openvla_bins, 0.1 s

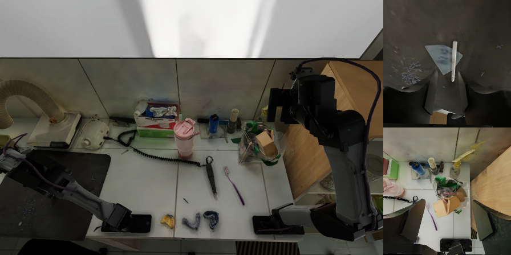R 298 -54 681, 2 -37 93, 100 0 -3, 87. L -666 240 932, -14 39 91, 85 -42 31, 38. Camera 956, -1 -57 -82

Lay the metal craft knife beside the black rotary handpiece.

128 128 128 128 128 128 255 130 132 131 127 130 127 111
